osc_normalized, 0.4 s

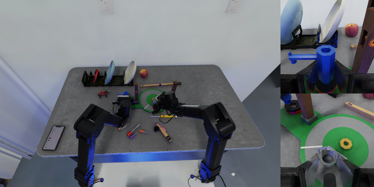R 437 -78 45, 58 50 -65, 65 -76 0, 31. L 487 116 81, 97 -1 -25, -1 -100 -4, 28. Camera -106 49 832, 63 -3 -78, -4 -100 1

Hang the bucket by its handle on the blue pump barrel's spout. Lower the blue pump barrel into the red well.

[0.001, 0.001, 0.002, 0.002, -0.003, 0.001, 1.00, 0.018, -0.002, -0.071, -0.015, -0.030, 0.009, 1.00]
